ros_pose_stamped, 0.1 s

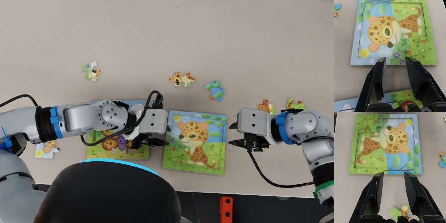R 235 -172 41, -2 68 -74, 100 3 0, 31. L 214 -19 25, 1 -74 -68, -100 -3 2, 29. Camera 64 -44 672, 31 4 -95, 14 -99 0
right_pose: {position: {x: 0.2345, y: -0.1725, z: 0.0414}, orientation: {x: -0.649, y: -0.668, z: -0.252, w: 0.261}}
right_gripper: {position: 0.0308}
left_pose: {position: {x: 0.2137, y: -0.0190, z: 0.0253}, orientation: {x: 0.659, y: -0.635, z: 0.283, w: 0.287}}
left_gripper: {position: 0.0289}

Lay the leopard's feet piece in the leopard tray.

right_pose: {position: {x: 0.2611, y: -0.1960, z: 0.0503}, orientation: {x: -0.658, y: -0.689, z: -0.208, w: 0.220}}
right_gripper: {position: 0.0495}
left_pose: {position: {x: 0.2156, y: -0.0179, z: 0.0263}, orientation: {x: 0.660, y: -0.634, z: 0.284, w: 0.284}}
left_gripper: {position: 0.0301}
